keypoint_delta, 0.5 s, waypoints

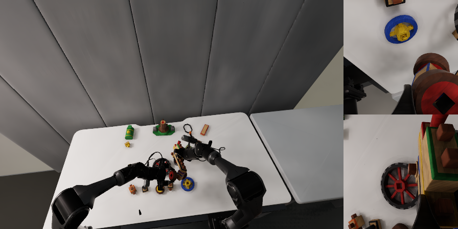R 28 857 429, -43 84 32, 88 48 -7, 31. L -22 829 306, 65 75 16, 6 -26 96, 51. Camera 1007, -2 76 65, 100 3 0

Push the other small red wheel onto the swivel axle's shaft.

R500500500527514498473485502 L502499501499509463503489540
